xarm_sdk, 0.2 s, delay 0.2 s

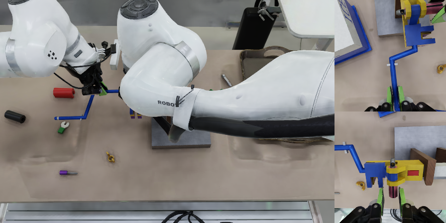R 398 38 184, 1 0 -100, 3 -100 0, 28. L 473 174 160, 1 -27 -96, -100 -4 0, 10. Camera -13 -7 858, 51 -2 -86, -1 -100 2
right.set_servo_cartesian([397.7, 37.9, 184.2, -179.9, -0.3, 1.6])
right.set_gripper_position(274)
left.set_servo_cartesian([473.3, 174.1, 160.1, -179.7, -15.8, -88.0])
left.set_gripper_position(95)

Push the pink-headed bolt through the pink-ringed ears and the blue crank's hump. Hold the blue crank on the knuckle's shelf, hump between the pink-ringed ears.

right.set_servo_cartesian([408.6, 10.2, 235.4, -179.8, -0.5, -3.1])
right.set_gripper_position(275)
left.set_servo_cartesian([473.4, 174.3, 160.1, -179.7, -15.8, -88.1])
left.set_gripper_position(0)
